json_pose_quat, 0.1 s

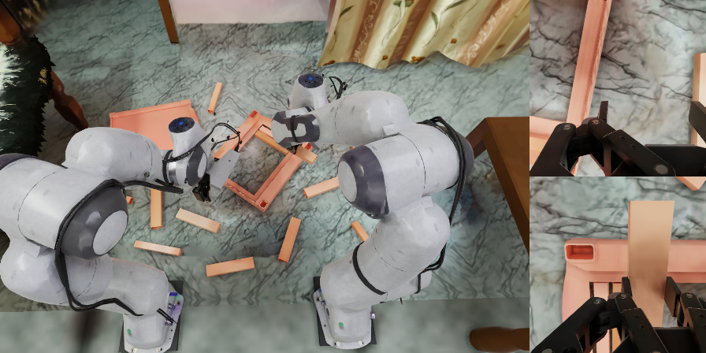R 495 -179 119, 1 0 -100, -80 60 -1, 36. L 347 115 88, -9 -14 -99, -90 43 2, 80. Camera -129 -30 1114, 46 -3 -89, -3 -100 2
{"right": {"position": [0.495, -0.179, 0.119], "rotation": [0.005, -0.449, 0.894, -0.002], "gripper": 0.036}, "left": {"position": [0.347, 0.115, 0.088], "rotation": [0.074, 0.535, -0.841, 0.034], "gripper": 0.080}}

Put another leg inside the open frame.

{"right": {"position": [0.523, -0.142, 0.103], "rotation": [-0.001, -0.439, 0.898, 0.003], "gripper": 0.000}, "left": {"position": [0.315, 0.144, 0.091], "rotation": [0.068, 0.539, -0.839, 0.043]}}
